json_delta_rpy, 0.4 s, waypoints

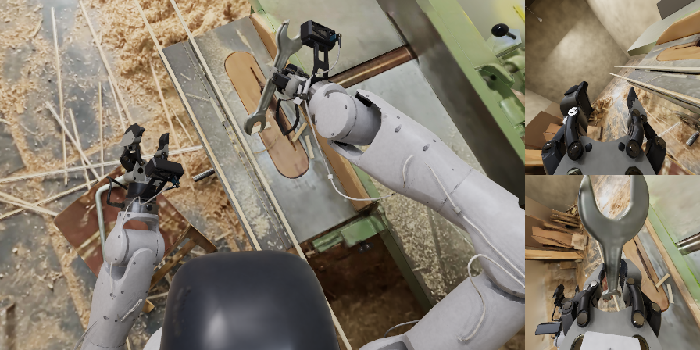R 592 -86 228, 69 42 -59, 6 -84 -53, 26. L 484 186 160, 99 -9 11, 0 -74 -67, 62. Camera 157 3 1002, 27 -6 -96, -2 -100 6

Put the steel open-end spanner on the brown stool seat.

{"right": {"position": {"x": 8.0, "y": 59.4, "z": -2.1}, "rotation": {"roll": 10.6, "pitch": -2.3, "yaw": -5.0}, "grip": 0.00}, "left": {"position": {"x": 13.6, "y": -55.4, "z": 28.1}, "rotation": {"roll": 5.1, "pitch": -4.3, "yaw": -3.7}}}
